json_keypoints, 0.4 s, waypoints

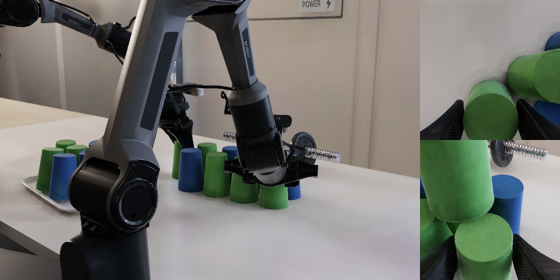R 429 -214 60, 78 45 -43, 50 -87 0, 49. L 446 50 77, 36 -14 -92, -37 -93 0, 47. Camera -298 -728 321, 71 67 -21, 68 -73 0
{"right": {"points": [335.1, -267.1, 112.4, 411.9, -183.6, 60.2, 446.0, -243.6, 60.2]}, "left": {"points": [403.1, 66.6, 187.9, 433.4, 18.7, 77.0, 458.3, 80.7, 77.1]}}

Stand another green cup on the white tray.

{"right": {"points": [334.8, -267.1, 112.1, 412.7, -185.4, 60.0, 444.7, -241.6, 60.0]}, "left": {"points": [395.1, 75.0, 226.7, 426.3, 29.6, 115.7, 449.3, 86.8, 115.9]}}
